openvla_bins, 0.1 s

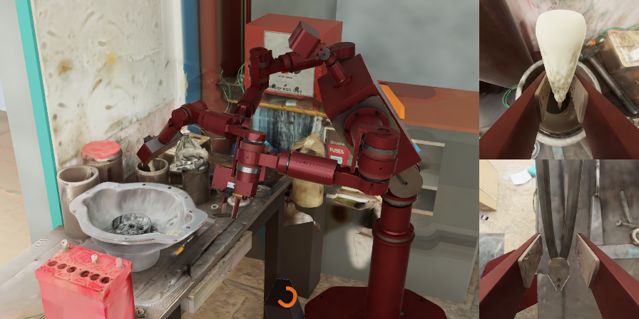R -36 171 1937, -21 98 4, -88 -21 42, 34. L -304 -3 2039, -44 44 79, 65 -45 61, 21. Camera 1090, 0 -89 -45

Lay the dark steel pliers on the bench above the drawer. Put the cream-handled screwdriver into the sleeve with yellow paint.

127 131 127 128 128 128 0 128 130 129 128 128 128 0
